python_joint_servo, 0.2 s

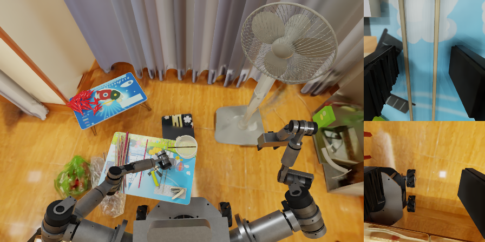R joints 126 -76 -53 -107 12 147 -9, 348 -441 365, 4 3 -100, 2 -100 -2, 72. L joints 34 107 -3 -29 -70 53 -54, 353 101 12, 0 0 -100, -21 -98 0, 47. Camera 4 -15 1507, 41 0 -91, -4 -100 -2
right.servo_j([2.193, -1.335, -0.924, -1.874, 0.204, 2.558, -0.154])
right.gripper.move(0.072)
left.servo_j([0.592, 1.863, -0.050, -0.499, -1.218, 0.920, -0.945])
left.gripper.move(0.047)

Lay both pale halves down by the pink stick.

left.servo_j([0.592, 1.863, -0.050, -0.499, -1.217, 0.920, -0.945])
left.gripper.move(0.042)
